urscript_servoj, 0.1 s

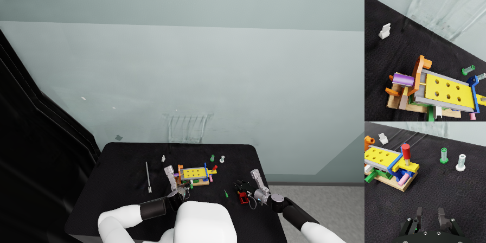R joints 59 81 -95 -97 78 -5 19, 458 -282 123, 64 59 -49, 61 -78 -14, 27. L joints -39 37 70 -120 -101 -12 75, 433 48 126, 71 -15 -69, 25 -86 44, 32. Camera -79 65 1197, 70 2 -71, 5 -100 3
servoj([1.0265, 1.4083, -1.6595, -1.6934, 1.3556, -0.0903, 0.3339]) # right
rq_move(154) # right
servoj([-0.6826, 0.6388, 1.2140, -2.0921, -1.7577, -0.2146, 1.3107]) # left
rq_move(136) # left

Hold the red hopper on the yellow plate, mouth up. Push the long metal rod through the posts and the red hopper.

servoj([1.0412, 1.4036, -1.6599, -1.5567, 1.2891, -0.0863, 0.5234]) # right
servoj([-0.7324, 0.7419, 1.2028, -2.1368, -1.8639, -0.1592, 1.3414]) # left
rq_move(133) # left
